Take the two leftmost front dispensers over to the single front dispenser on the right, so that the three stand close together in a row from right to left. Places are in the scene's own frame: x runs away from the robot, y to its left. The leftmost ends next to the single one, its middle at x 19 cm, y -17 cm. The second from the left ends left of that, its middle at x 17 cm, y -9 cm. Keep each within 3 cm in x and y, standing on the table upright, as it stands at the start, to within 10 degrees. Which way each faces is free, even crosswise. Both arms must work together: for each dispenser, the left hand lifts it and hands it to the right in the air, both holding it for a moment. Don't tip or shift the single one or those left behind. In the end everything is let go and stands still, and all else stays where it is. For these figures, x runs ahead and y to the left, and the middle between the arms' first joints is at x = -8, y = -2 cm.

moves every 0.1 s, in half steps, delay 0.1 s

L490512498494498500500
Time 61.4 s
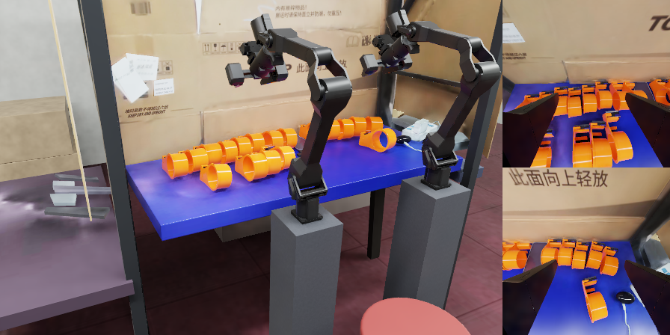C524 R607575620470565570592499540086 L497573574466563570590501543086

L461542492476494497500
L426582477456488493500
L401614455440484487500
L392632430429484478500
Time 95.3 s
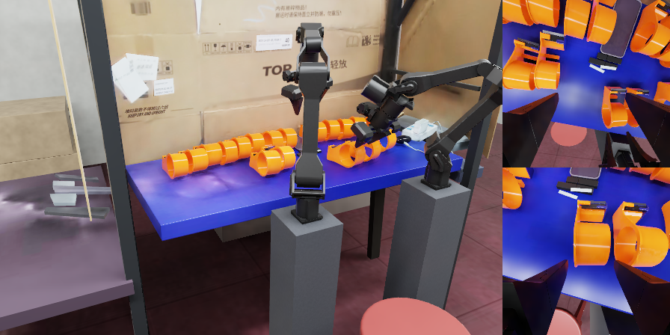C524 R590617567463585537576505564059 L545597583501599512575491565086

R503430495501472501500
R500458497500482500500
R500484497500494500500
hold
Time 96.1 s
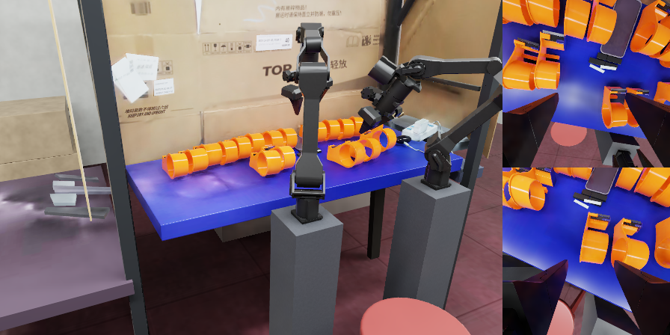C524 R591608566459585533568505573059 L545597583501599511575491565086

hold
hold
hold
hold
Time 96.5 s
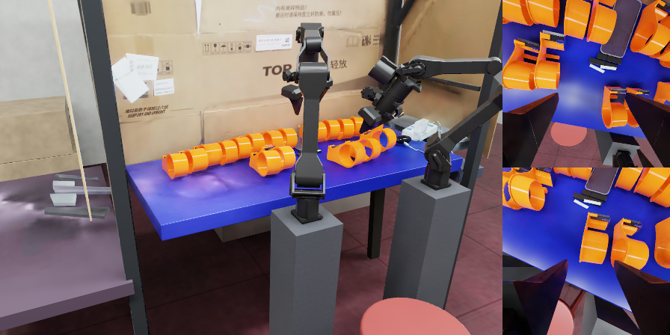C524 R591608566459585533568505573059 L545597583501599511575491565086

hold
hold
hold
hold
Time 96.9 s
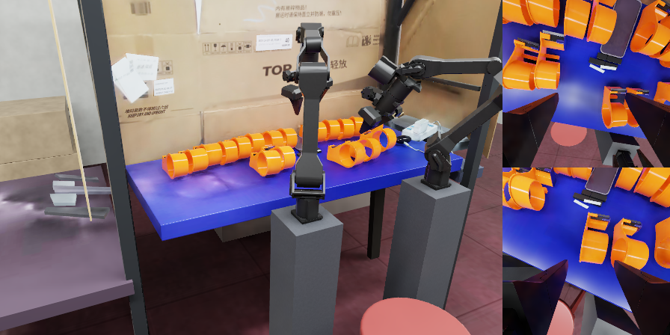C524 R591608566459585533568505573059 L545597583501599511575491565086

hold
hold
hold
hold
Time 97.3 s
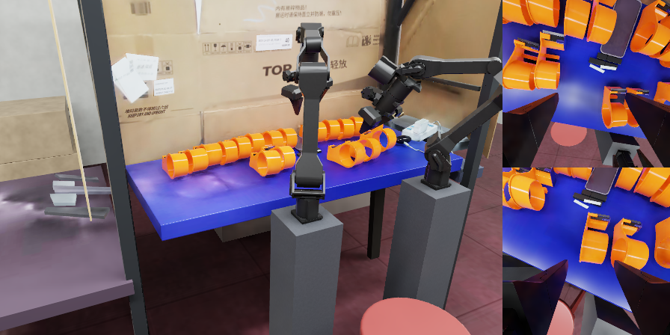C524 R591608566459585533568505573059 L545597583501599511575491565086

done
